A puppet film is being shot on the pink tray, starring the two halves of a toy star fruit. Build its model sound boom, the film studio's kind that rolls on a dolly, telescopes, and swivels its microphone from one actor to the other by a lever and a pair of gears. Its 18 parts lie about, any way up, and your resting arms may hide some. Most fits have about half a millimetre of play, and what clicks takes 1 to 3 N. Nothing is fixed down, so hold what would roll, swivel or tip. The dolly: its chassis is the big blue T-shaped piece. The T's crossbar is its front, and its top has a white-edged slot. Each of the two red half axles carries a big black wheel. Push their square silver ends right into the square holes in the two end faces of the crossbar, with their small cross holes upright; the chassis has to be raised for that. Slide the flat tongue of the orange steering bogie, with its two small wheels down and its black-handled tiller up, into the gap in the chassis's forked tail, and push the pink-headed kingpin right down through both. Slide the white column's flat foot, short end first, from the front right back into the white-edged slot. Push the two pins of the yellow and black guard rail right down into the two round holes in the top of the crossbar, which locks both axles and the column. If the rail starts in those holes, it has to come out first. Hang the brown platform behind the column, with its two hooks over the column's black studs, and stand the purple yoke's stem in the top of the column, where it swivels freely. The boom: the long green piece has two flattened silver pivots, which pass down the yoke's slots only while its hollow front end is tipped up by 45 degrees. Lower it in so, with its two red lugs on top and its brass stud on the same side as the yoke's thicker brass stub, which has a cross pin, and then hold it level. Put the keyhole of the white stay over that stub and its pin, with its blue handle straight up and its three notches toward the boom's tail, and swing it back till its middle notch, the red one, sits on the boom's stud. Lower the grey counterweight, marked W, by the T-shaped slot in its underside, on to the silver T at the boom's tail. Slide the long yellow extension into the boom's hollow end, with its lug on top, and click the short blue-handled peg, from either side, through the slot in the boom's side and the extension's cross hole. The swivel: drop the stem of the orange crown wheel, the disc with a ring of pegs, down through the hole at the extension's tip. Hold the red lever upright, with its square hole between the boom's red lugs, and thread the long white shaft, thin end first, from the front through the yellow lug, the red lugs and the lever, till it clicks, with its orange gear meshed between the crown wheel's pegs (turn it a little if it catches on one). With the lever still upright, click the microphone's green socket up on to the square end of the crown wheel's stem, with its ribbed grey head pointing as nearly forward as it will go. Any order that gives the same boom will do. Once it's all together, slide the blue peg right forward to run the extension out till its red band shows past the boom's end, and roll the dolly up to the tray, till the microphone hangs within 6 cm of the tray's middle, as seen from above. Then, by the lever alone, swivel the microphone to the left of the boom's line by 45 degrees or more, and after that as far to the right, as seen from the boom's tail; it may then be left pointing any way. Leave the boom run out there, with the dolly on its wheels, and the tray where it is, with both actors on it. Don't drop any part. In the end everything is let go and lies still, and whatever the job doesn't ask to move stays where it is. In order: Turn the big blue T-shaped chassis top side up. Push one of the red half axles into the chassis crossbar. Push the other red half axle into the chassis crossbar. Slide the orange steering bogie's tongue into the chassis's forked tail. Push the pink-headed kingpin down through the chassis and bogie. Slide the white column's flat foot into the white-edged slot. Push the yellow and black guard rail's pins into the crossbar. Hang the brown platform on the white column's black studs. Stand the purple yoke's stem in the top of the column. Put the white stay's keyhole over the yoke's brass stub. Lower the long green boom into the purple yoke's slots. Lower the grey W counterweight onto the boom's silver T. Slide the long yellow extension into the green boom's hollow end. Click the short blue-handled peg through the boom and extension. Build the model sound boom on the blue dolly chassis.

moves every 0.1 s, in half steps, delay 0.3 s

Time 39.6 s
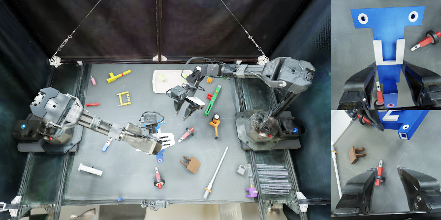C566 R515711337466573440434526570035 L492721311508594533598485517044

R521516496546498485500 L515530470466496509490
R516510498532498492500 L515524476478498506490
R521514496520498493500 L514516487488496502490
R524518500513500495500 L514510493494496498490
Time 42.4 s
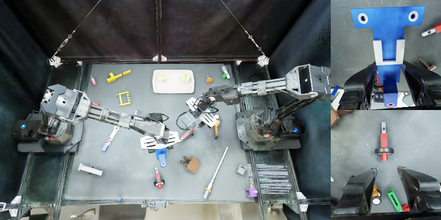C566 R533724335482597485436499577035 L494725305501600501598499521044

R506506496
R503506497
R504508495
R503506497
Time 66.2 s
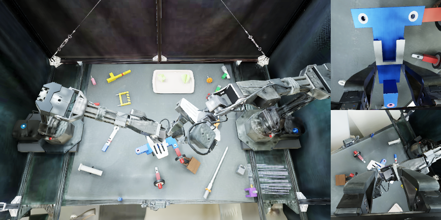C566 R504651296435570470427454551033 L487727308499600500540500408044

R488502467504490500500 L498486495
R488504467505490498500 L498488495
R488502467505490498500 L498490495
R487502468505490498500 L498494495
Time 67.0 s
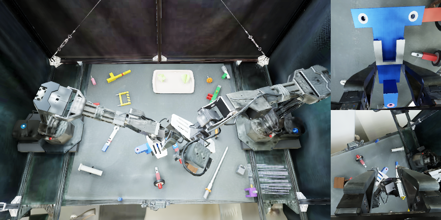C566 R500652284440573466420452538033 L487725308501600500538500407044

R489510471505492498500
R489512469505492498500
R489512471505492498500
R491512475505492498500
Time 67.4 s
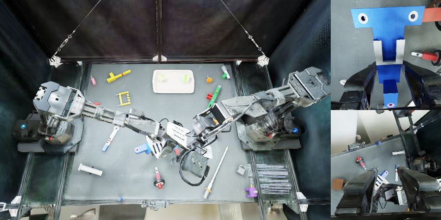C566 R498653280442574465419452532033 L486725308500600500538500407044

R492516477506492496500
R493518480506492496500
R493520480506492496500
R493522480506494496500
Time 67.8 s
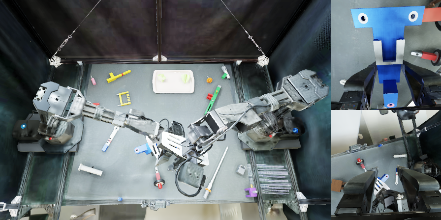C566 R496655275445576465416452527033 L486725308501600500537500407044

R493524480506494496500
R496516485505494498500
R498516490506496496500
R499522493507496494500
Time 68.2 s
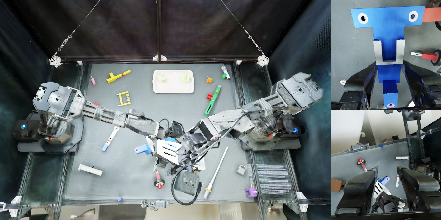C566 R494660271449579465414454521033 L487725308501600500537500407044

R499526491507494494500
R498528490507494494500
R498530490507494494500
R499526491507494494500
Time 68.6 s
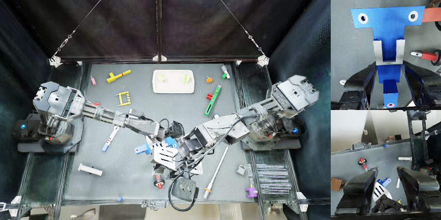C566 R494664269452581466412455517033 L487725308501600500537500407044

R501528494509496495500
R501528498509496493500
R503530499508496492500
R504530500508494492500
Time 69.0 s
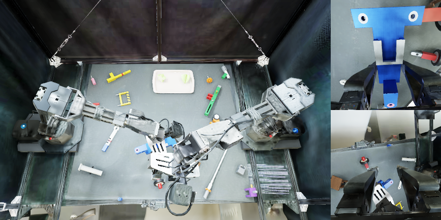C566 R493670268457584468410458512033 L487725308501600500537500407044

R502530501508496492500
R502530501508496492500
R502530501508496492500
R503524499507496494500
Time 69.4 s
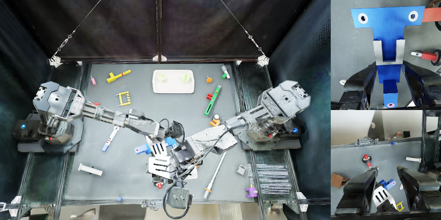C566 R493676267461588471408462508033 L486725308501600500537500407044

R502524501507496494500
R505524498507494494500
R504530502507494494500
R502528501507494494500
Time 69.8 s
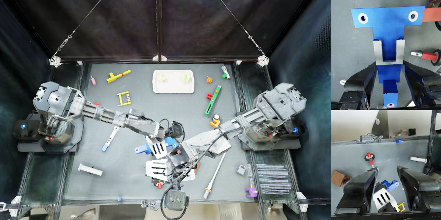C566 R493682268466591474406466504033 L486725308501600500537500407044

R504532502508494492500
R504532502510494491500
R504530502509496493500
R504526500508496492500
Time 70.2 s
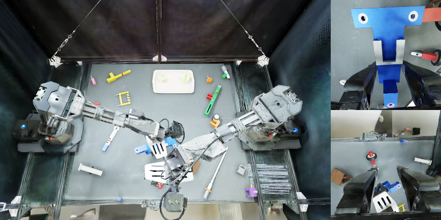C566 R493687267470593477405469500033 L486725308501600500537500407044

R504526500507494494500
R504528502508494492500
R502530501508494492500
R504528502508494492500
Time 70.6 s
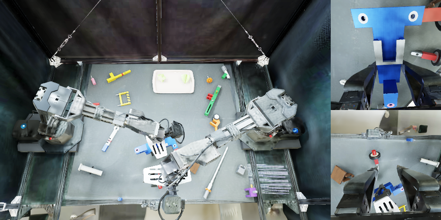C566 R494693268476595481403474496033 L486725308501600500537500407044

R504528500507494494500
R504526500507494494500
R503528499507494494500
R502526501508496492500
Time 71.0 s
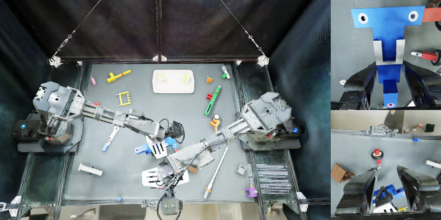C566 R494699268480597484403479492033 L486725308501600500537500407044

R502524501507496494500
R504526502507494494500
R502524501505494493500
R504526502506494492500
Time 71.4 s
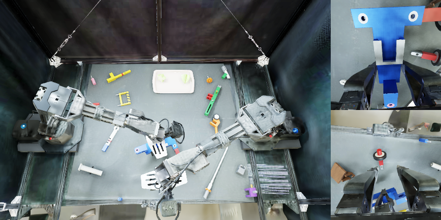C566 R494706268485598488402484488033 L486725308501600500537500407044

R503526499505494493500
R502524501507494494500
R502522501507494494500
R504520502505494493500
